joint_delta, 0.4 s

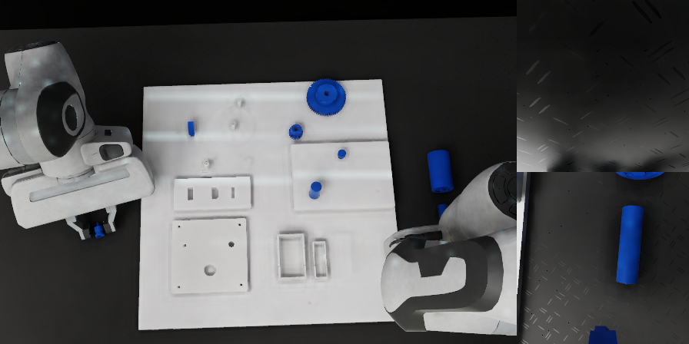R joints -11 9 1 -165 -3 173 34, 338 -303 57, -1 0 -100, 7 -100 0, 11. L joints 10 39 -12 -118 -3 112 33, 413 203 13, -69 -15 -71, 22 -98 0, 22. Camera 147 -23 1006, 32 -2 -95, -6 -100 0

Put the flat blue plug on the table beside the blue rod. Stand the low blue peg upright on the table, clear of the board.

R498554491509495551496493 L500497499499500499500499
